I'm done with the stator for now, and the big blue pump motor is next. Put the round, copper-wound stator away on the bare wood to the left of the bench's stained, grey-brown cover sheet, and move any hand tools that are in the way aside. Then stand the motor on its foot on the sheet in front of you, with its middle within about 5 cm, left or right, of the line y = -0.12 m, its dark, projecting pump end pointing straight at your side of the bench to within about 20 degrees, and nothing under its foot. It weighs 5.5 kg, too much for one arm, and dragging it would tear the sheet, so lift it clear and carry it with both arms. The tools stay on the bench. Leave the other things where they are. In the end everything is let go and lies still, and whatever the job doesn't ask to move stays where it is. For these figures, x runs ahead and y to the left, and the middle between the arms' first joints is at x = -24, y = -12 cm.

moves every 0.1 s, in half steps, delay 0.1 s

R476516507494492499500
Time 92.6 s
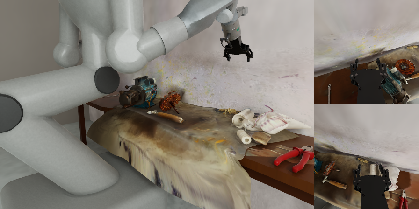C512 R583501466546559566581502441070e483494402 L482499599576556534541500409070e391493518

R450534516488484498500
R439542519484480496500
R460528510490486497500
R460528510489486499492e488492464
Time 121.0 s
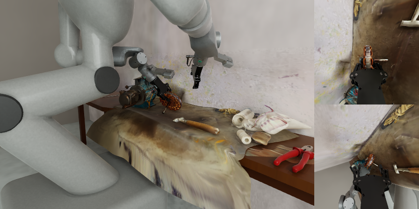C512 R542526492500562578505578438069e510468369 L518552522563574522453560436031e398496511

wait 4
L500490500
L500480500
L503458502
L509434505
L517418523500502496490
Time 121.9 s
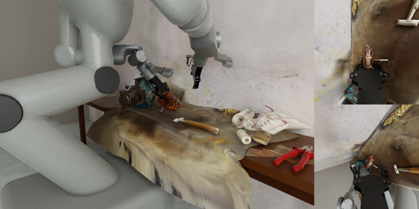C512 R542526492500562578505578438069e510468369 L515550521560577521450557434030e397495513

L523408540498504495490
L522412547501502494490
R495500504502498501500 L520414550501502494490
R490500510502496501500 L517414548497504496490
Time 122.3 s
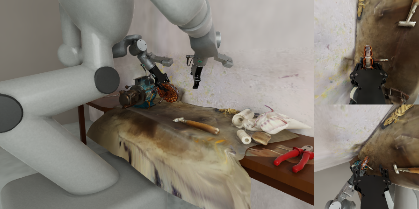C512 R542526492499562578505578438069e510468369 L514538526558579517447553433030e398494520

R489500512502494501500 L518416549500504496490
R481500522503492499500 L519412552501504494490
R473500531504488497500 L517412548500504496490
R470498534504488500500 L517416548500502496490
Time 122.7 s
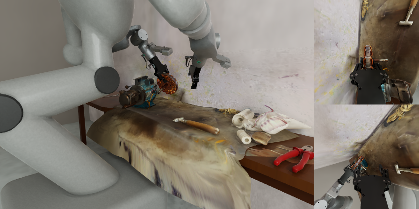C512 R539526495496562579508579439069e510470371 L514527533556582511443548433030e401491530

R466498540504486500500 L513416551500502496490e517468567
R458498547505482498500 L506418554500504496490e512458578
R461496545505484498500 L505424553503504495490
R460496546505484498500e495528538 L499432550
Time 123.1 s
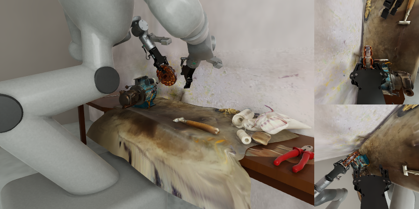C512 R531526503487560579515580442069e511474377 L513516541555583507441545433030e402485542

R452498553505480498500e495532545 L490436547503502495490
R449496554505480498500 L487438548502502497490e483452559
R454496554505480498500 L481442551503500495490e471448560
R451496555507480499500 L472446558508500493490
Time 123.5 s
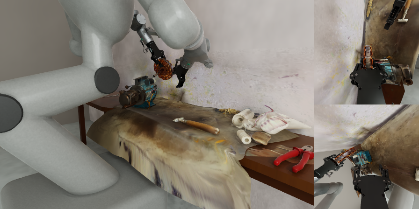C512 R522527512477558578524581447069e511479386 L508508548554584504439542433030e399479550

R450496557508480498500 L470450554506500494490
R448498556505478498500 L464458548503500495490e449458529
R449496559505478498500 L458466550505500496490e439450530
R453494556507480499500 L457468556507498495490
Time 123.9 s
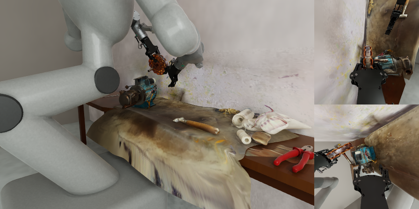C512 R512527523466555576532583455069e512482397 L500502556554584503439542433030e390471556

R453494552507480499500 L459472557506498494490
R454498550505480498500 L455478555505500496490e437450510
R460496546505484498500 L460484551e443446512
R467496539504486497500 L460488560506498497490
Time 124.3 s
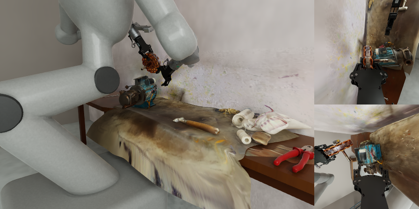C512 R502527533456552573539584463069e514484408 L490500565555583504439543433030e377462558

R467496534503486499500 L458490559505500496490
R471496532504488500500 L459496557
R477496524503492499500 L459498557
R484498516 L459500557e457452494
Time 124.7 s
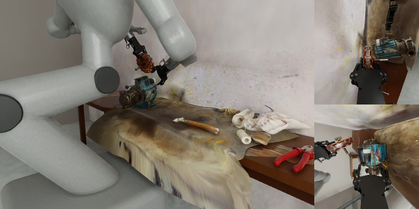C512 R497527539450551570543585468069e514484416 L481501575555583504439544434030e368454558

R486498513503496499500 L459502557e462456495
R492500507e514490508 L458502559
R496498503e517488503 L458502559
L460500555
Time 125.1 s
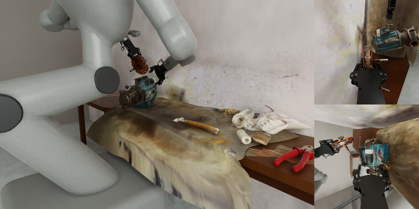C512 R494527541449551570543585470069e515483418 L471503585555583504439544434030e360448556

L460500555
L458502554
L461502554
L461506549
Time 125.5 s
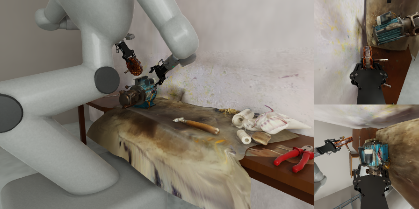C512 R495527541449551569544585470069e516482418 L461507595555584505439544434030e356447553

Re512492502 L459510548
Re512490502 L469508540
L471514532506496494490
L467524530508496491490
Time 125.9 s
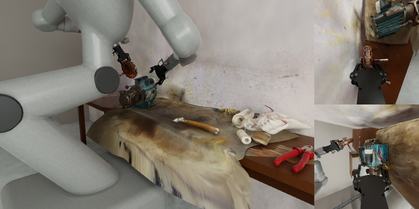C512 R495527541449551569544585470069e517482418 L453512602555584506439544434030e354449549

L473518524507494492490
L476524514508492491490
L480532512515490485490
L478530506511490488490
